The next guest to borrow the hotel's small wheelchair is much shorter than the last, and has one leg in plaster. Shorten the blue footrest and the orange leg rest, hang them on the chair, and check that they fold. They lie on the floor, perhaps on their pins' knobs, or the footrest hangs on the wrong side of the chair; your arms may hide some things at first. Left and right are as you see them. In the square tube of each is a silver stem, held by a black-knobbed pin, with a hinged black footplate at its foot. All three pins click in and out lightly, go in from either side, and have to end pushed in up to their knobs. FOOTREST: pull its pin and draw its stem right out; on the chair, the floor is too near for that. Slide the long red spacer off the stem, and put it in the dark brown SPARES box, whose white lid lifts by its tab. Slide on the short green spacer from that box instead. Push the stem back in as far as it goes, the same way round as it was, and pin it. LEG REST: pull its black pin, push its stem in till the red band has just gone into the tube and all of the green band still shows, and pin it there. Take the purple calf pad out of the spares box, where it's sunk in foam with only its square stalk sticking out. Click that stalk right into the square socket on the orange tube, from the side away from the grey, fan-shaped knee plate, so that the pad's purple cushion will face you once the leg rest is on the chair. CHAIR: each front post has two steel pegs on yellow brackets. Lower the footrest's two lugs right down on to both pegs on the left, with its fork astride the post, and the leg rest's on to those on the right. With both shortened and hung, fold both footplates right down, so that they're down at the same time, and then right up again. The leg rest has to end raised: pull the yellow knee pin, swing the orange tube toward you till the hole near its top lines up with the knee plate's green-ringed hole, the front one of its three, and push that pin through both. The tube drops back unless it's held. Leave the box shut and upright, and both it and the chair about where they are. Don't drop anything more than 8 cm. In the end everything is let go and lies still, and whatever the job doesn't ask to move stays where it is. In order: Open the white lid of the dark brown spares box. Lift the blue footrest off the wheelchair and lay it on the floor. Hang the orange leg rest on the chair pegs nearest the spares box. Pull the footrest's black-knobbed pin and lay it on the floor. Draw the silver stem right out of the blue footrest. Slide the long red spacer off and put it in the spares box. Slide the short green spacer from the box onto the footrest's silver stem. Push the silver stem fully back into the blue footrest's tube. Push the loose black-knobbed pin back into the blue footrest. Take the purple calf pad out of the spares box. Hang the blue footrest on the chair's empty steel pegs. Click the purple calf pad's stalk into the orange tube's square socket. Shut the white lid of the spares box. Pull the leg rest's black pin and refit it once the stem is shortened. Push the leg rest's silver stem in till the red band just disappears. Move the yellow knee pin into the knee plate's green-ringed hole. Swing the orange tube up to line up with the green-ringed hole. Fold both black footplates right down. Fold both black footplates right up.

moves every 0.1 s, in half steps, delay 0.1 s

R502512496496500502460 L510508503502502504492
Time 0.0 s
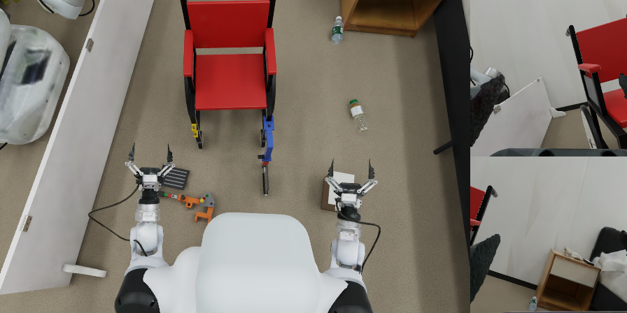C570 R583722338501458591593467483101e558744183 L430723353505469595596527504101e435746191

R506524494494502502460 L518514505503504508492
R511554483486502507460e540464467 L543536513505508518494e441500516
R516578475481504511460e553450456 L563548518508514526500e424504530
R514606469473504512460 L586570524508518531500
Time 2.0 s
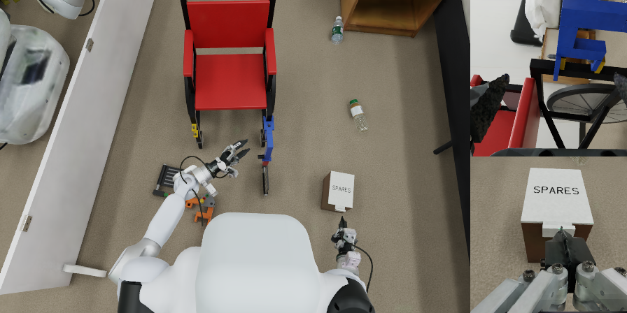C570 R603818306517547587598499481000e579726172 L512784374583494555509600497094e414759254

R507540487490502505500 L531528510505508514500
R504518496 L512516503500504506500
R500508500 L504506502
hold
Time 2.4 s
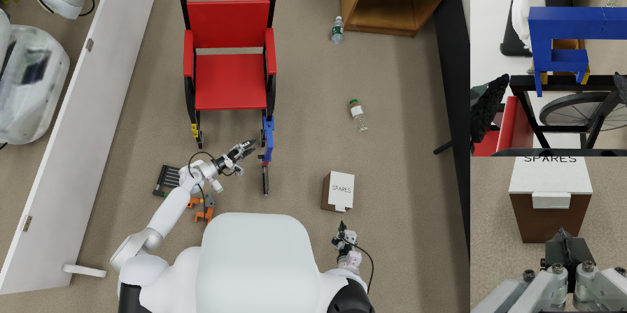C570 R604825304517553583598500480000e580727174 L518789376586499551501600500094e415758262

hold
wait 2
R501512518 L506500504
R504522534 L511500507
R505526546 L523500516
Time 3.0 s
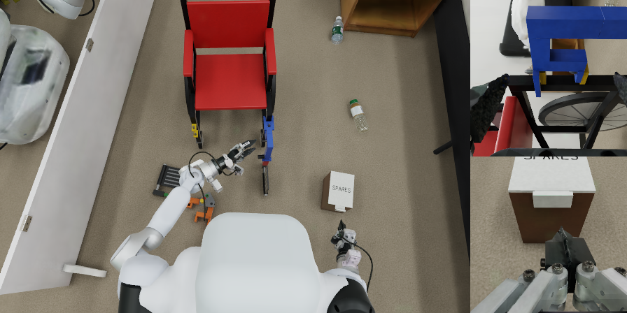C570 R604827306517553583598501480000e580729175 L519789376586499551501600500094e415758263

R505526546 L534502526502498502500
R503526544 L544502533e525498542
R503526544 L549504535e528496548
R504512528 L542504531
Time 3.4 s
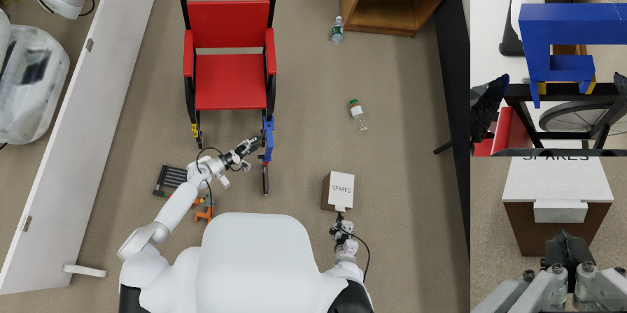C570 R605832315517553583598501480000e581736182 L526789381585499552500600501094e420759268

R503496512 L536502525
R502470502 L517506513500500502460
R502450504 L504504506500500502460
R503438508 L498504502500500500460e487492511
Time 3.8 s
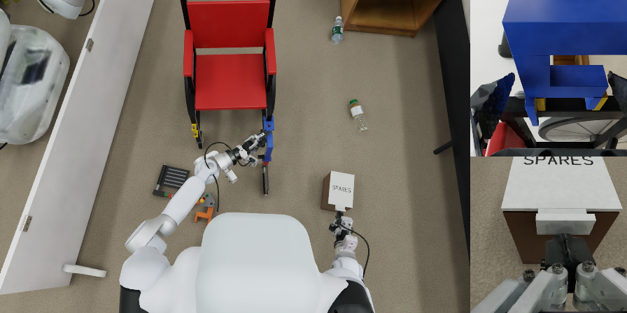C570 R605832317516553583598501480000e581737183 L532789385586499552500600501086e425758273

R503436512 L498502500500500500460e485492511
R505436518 L498502500500500502460
R506438522 L498502500500498500460
R506438528
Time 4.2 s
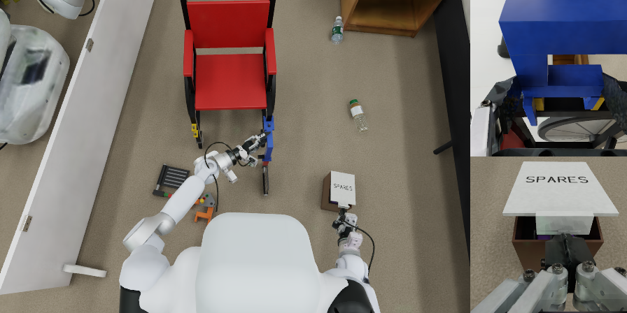C570 R605820319517554583598501480000e583733180 L532789385586500551500600501068e423757275

R506438530
R509430543
R512420557 Le491494509
R513418575 Le489492509
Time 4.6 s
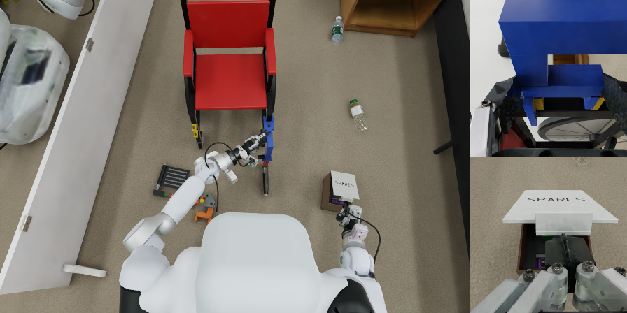C570 R607809325517555582598501480000e586732181 L532789385585499552500600501068e423757275

R514424583
R516440587
R519448591
R519462591
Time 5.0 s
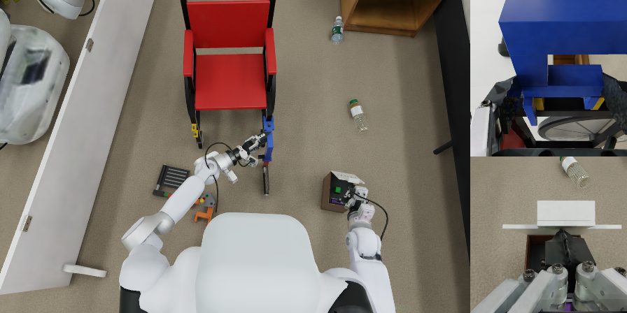C570 R609797340516554583598501480000e591737190 L532789385585499552500600501068e422757276

R519474591
R516488577
R513496563
R510502551
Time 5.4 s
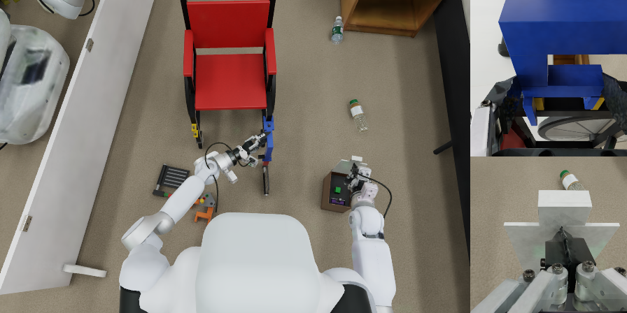C570 R612793356517553583598500480000e595743204 L532789385585499552500600501068e422756276

R509504547e525504546 Le491494509
R503492514e527488512 Le491494509
R497480480
R494482470
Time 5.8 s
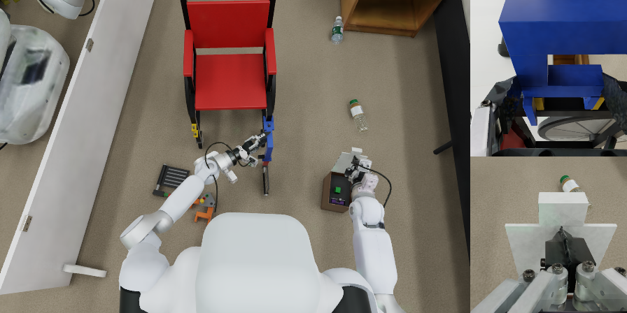C570 R614792362517553583598501480000e599744210 L532789385585499552500600501068e421756277

R496488478
R499494490e513486491
R500498496e514488497
hold
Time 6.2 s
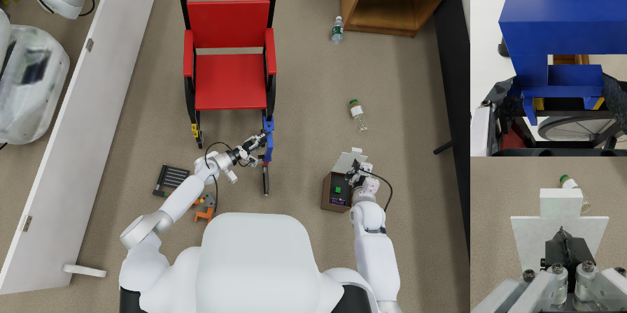C570 R613790359517553583598501480000e600742206 L532789385585499552500600501068e421756277

hold
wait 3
L500488500
L500476500
L500466500
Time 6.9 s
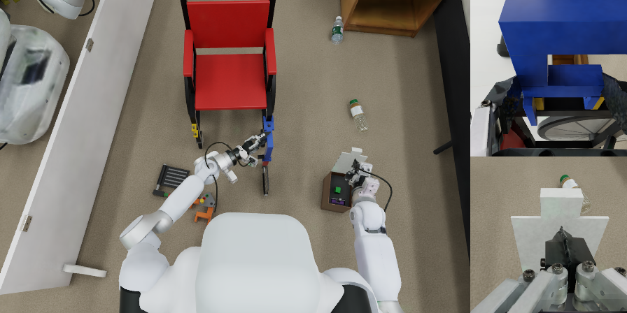C570 R613790358517553583598500480000e601741206 L532789385585500552499600501068e420756277

L500456502
L502448504
L504438506504502496490
L507440508506502494490
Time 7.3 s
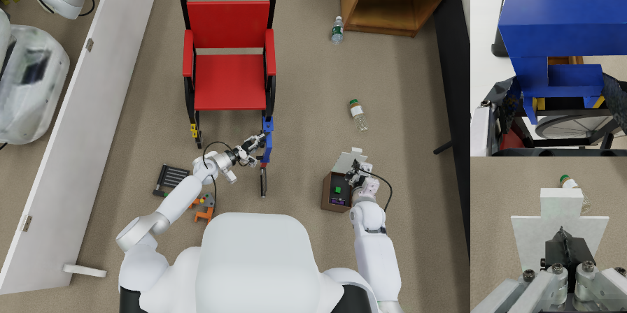C570 R613790358517553583598500480000e601741206 L531789384585504552496600498068e418755276

L509444509507500491490
L509466507504500494490
L508474505
L508474505
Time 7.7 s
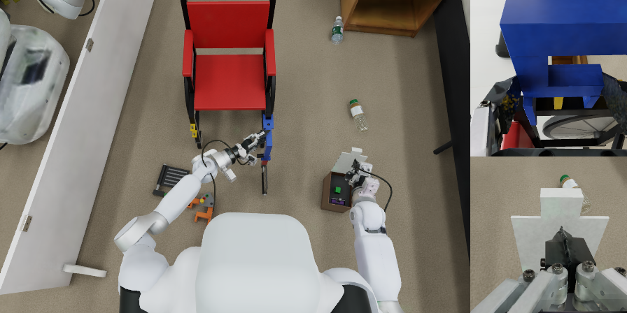C570 R613790358517553583598500480000e601741206 L531784385586502552498600500069e417755276

L508474505
L508474505
L506478506
L506478506
L506478506
L506478506
L506478506
L506478506
L506480504
L506480504
L506482506
L504482506
L504484504
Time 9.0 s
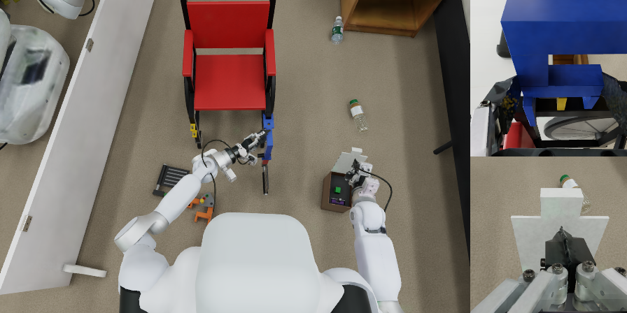C570 R613790358517553583598500480000e601741206 L531783385586502552498600500069e417755276

L504484504
L504484504
L504484504
L504484504
L504486504
L502488504
L502488504
L502488504
L502490504
L502490504
L502490504
L502490504
L502490504
L500490504
L500492504
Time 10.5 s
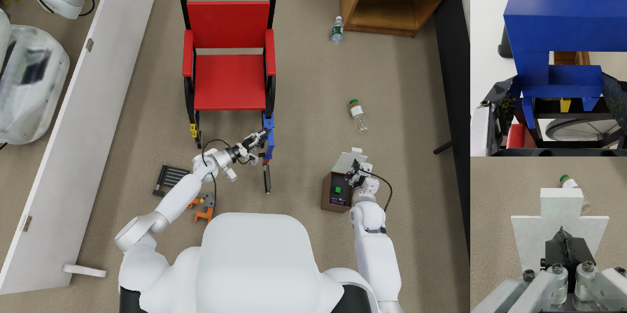C570 R613790358517553583598500480000e601741206 L532782385586501551499600500069e417755275

L500492504
L500492504
L500492504
L500492504
L500492504
L500492504
L500492504
L501490482
L501490458
L498498438500500502490
Re518486501 L495510430
R470496480498488500540e529466482 L469504432497502518490
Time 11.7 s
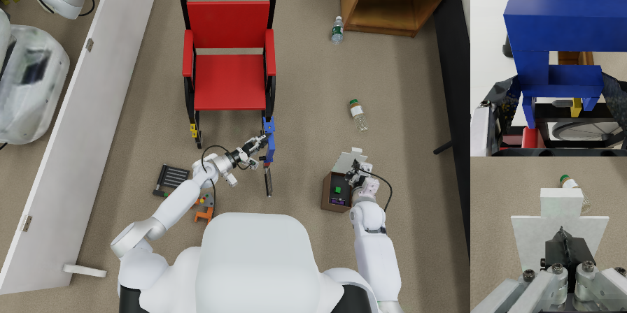C570 R613790358517553583598501480000e601740205 L531779378585499553500600502068e412755270

R439494460496478498540 L447502430496504532490
R424494449496476498537 L427490433499504538490
R424492451498476498517 L429482431501504538490
R426492451498476498506 L427484437499504540490
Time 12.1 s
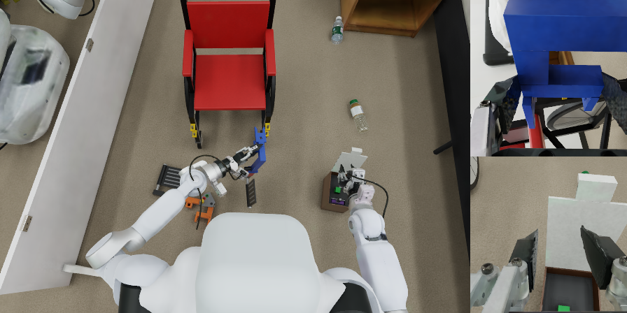C570 R601789351506554584600500494040e606732200 L519779366583519552478597500068e397748262

R426492451496476498500e526448470 L422486447499504542490
R424492451496474500500e526448476 L413482464499504546490
R422492451496474500500 L408486475498504550490
R426494449496476498500 L401482491500504552490e453440509
